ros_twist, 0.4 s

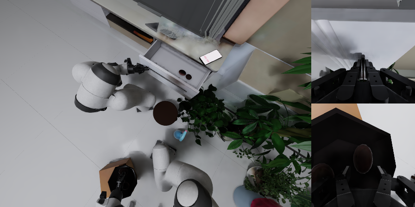R -300 -268 31, 16 37 -91, 40 82 40, 49. L 127 475 101, 96 -26 -3, 3 2 100, 8. Camera 33 -1 825, 9 22 -97, 94 -33 1

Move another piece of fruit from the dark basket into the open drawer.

right_twist: {linear: {x: -0.002, y: 0.028, z: -0.051}, angular: {x: 0.00, y: 0.00, z: 0.00}}
right_gripper: {position: 0.050}
left_twist: {linear: {x: 0.000, y: 0.000, z: 0.000}, angular: {x: 0.00, y: 0.00, z: 0.00}}
left_gripper: {position: 0.000}
